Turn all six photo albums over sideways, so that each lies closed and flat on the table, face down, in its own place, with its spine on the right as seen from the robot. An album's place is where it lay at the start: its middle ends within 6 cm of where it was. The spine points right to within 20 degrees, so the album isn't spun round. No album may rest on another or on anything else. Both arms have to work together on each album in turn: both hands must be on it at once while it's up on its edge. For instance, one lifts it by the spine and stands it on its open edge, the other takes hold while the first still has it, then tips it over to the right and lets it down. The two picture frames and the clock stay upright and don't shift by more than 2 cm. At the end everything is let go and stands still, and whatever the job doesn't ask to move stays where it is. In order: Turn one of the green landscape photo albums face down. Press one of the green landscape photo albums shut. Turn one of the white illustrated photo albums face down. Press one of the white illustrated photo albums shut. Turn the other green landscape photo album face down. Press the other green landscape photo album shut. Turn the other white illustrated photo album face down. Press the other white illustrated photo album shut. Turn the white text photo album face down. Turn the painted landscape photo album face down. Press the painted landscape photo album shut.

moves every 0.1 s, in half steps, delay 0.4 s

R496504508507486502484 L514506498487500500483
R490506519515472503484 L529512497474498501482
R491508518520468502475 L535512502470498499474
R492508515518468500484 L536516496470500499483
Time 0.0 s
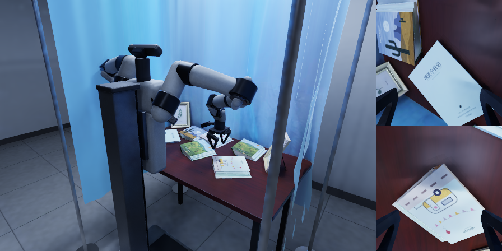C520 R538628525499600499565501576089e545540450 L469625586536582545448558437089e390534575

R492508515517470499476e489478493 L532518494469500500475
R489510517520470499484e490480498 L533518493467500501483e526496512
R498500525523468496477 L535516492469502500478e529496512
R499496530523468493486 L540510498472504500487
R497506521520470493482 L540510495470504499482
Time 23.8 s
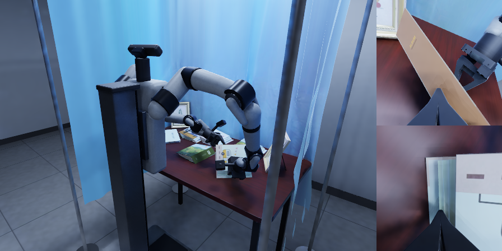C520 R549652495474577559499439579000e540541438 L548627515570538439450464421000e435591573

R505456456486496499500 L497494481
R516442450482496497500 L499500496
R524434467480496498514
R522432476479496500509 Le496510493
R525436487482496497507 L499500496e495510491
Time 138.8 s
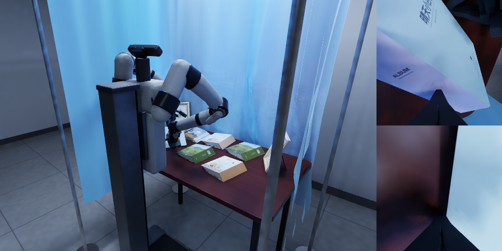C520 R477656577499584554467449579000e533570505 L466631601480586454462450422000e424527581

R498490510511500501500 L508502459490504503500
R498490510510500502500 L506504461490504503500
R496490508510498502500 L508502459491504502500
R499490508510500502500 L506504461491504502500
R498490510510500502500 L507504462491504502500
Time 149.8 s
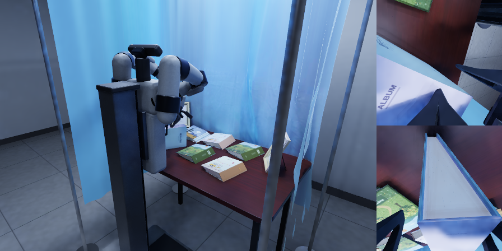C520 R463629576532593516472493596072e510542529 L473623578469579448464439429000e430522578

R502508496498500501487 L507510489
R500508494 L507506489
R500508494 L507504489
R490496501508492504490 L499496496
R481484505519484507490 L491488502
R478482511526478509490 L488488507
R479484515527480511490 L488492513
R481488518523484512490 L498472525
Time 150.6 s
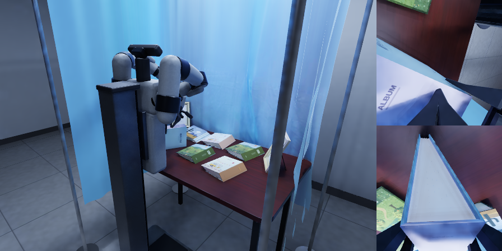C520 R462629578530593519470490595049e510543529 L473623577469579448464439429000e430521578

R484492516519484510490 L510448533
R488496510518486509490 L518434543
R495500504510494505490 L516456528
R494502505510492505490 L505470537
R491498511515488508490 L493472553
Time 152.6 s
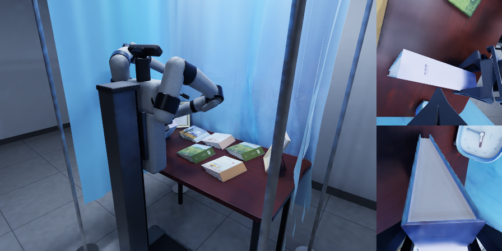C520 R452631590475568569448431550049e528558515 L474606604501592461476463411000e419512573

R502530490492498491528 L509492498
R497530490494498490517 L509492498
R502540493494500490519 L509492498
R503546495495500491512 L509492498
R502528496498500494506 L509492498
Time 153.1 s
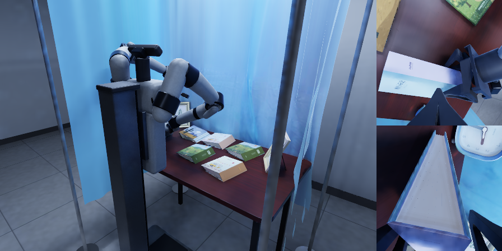C520 R454638595465561571450424541066e529565513 L475606604505593464479465409000e417512572

R507508489 L509492498
R516498484 L509492498
R511498485 L506494498
R519498489 L504498499
R515496487
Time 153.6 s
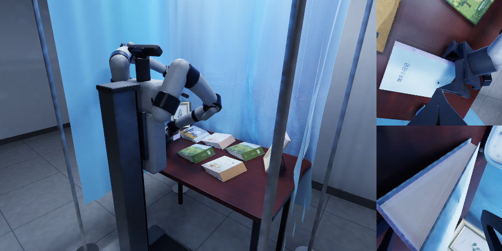C520 R455647593469567567444430545089e527567514 L475606604505593464479466409000e417512572

R514500488
R514502491
R511500491
R511498491
R511500491
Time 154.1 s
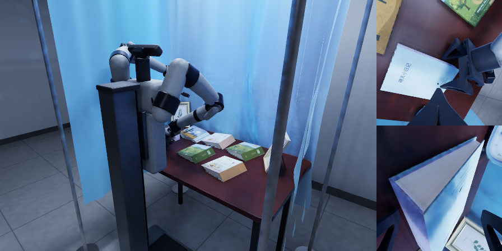C520 R458647591469567567445430545089e529566512 L476605604506593464478466409000e417512572

R508500491
R509500489
R508498491
R506500495
hold
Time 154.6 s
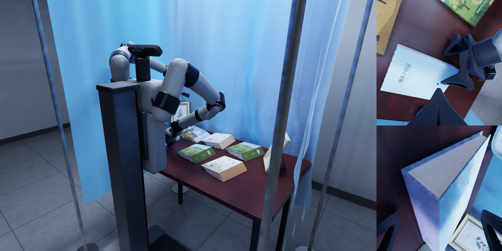C520 R461647589469567568445430545089e530565511 L476605604506593463478465409000e417512572

hold
hold
R502470493500498500477 L507518518505498490500
R505440488500498500477 L514536535510498481500
R506450492500500500489 L504536533508496485500
R531462503497504497479 L501540536508494485500
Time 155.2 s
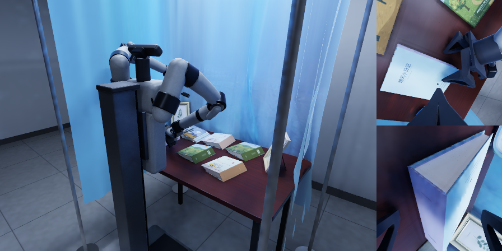C520 R462647588469567568445430545089e531564510 L476605604506593463478465409000e417512573

R548462504496504495478 L517544545513494478500
R567472514498504494469 L516544547513492478500
R575492523499504496482 L504544536508494485500
R576506522497504497492 L506538535508494485500
R551506514 L503520526508496491500
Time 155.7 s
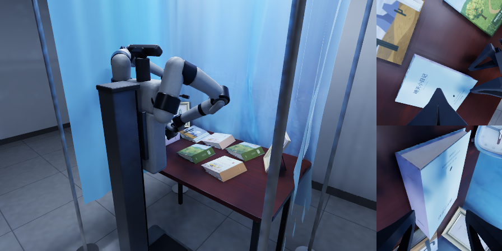C520 R464636587468566568444429543048e534556507 L480612611520593470475475406000e415517575

R545502517499504496487 L501524523506496492500
R555504522497502497487 L507528530510496487500
R571502529499504496493 L505536537511494485500
R555502519 L495530522505496493500
R547504515 L501526526506496492500
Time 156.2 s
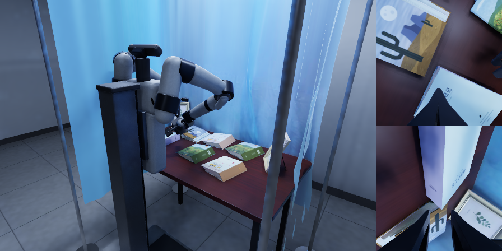C520 R479635591472569567442432546020e538550503 L483620618533592477476485404000e414523579

R554504520499502498500 L509528532510494487500
R573504527499504496500 L511534538511494485500
R546506514 L498532520505496493500
R545504517499504498491 L500530521508496494500
R555504522499502498491 L512528529511496488500
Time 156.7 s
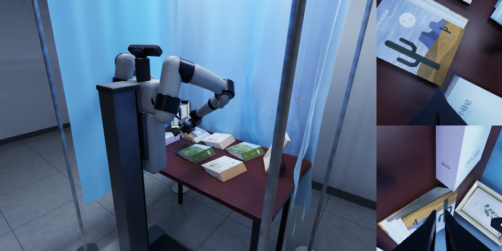C520 R492635596475570567441434546009e538549502 L486625625545588484478494403000e414529581

R567504527499504496500 L510532536512494487500
R543504516 L501532517506498492500
R526506509 L505526509505498493500
R524504513500498500500 L507520515506498495500
R529504515 L507518518506498495500
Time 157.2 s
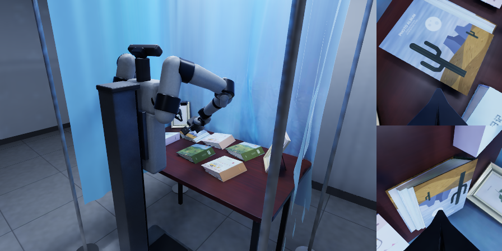C520 R508636601479571567440437549000e538549503 L488631633555583494484503401000e414535583

R522504510500500497500 L506518513506498495500
R512504508 L502518509
R506504508 L504514507503500497500
R508502506 L505508506
R507502505 L501508504504500499500
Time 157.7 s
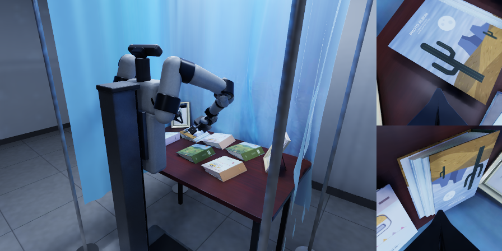C520 R517637604481572567439438550000e538549504 L489636637560580498487507401000e415540584

R505502506 L501508504
R505502506500500500500 L502508506503500497500
R504502505 L504508505
R501504504 L501510504
R500502503 L501506502
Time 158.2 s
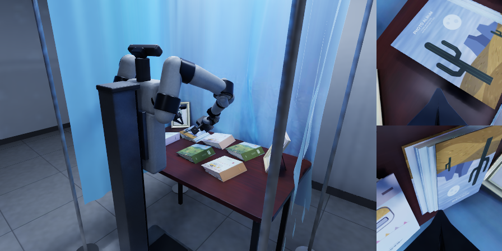C520 R521637606482572566439439550000e537550505 L490638638562578500488510401000e416543585

R496502501
R494502502
R494502502
R494502502
R496500501
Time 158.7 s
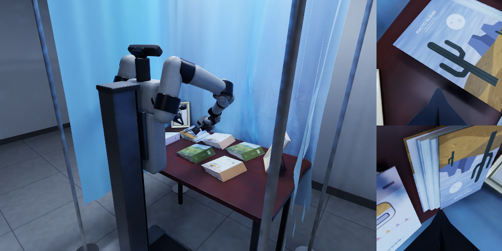C520 R523637606482573567439439550000e537550505 L490639639563577501489510401000e417544585

R496500501
hold
hold
hold
hold
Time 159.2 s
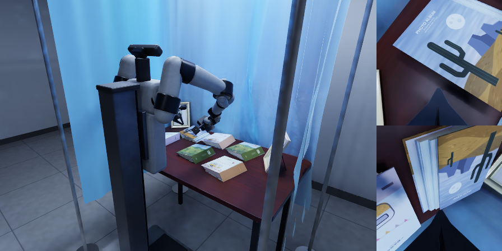C520 R522637606482572567439439550000e537551506 L490639639563578501488511401000e417545585

R492530509 L503528497502498499500
R487558516 L505554496
R482558513 L502556490
R482552510 L502550493
R490552513 L504546502
R495542512 L504532505
R488536505 L500522497
R483516511 L511506491
R483504514 L524498488
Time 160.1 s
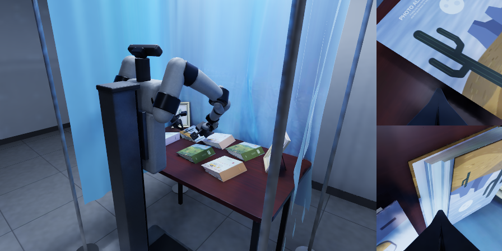C520 R520648609481573566438439550000e534559510 L491650638563578501489511401000e420552586

R486500509 L524496485498500501500
R493500504 L521492485497502503500
R497498500 L521464482495506507500
R499494498 L529436478492510509500
R503496497 L530440483493508504500
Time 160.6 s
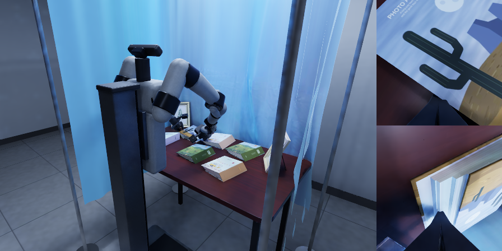C520 R518654612481572567439438549000e530564514 L493655637563577503490512401000e422555586

R506496495 L534442482493508504500
R506496492 L531442474489508509500
R505498493 L531446474490508506500
R508500491 L542440472491510505500
R511500488 L543442464491510511500
